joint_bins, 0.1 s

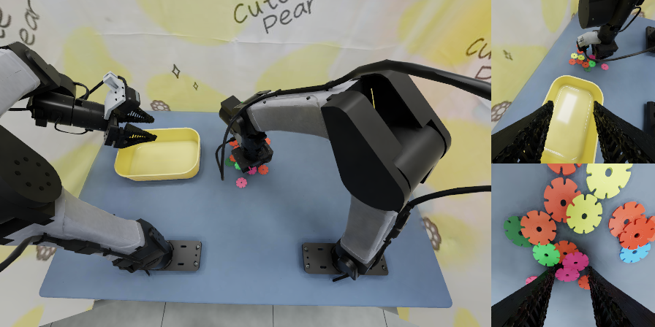R joints 42 113 72 -49 0 11, 259 0 13, 0 0 -100, 50 -87 0, 49. L joints 31 96 75 -81 46 105, 282 258 174, 24 -70 -67, -94 -34 2, 59. Camera -9 7 561, 45 2 -89, 2 -100 -1

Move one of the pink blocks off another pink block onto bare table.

128 128 127 129 128 127 131 128 129 129 129 129 129 161
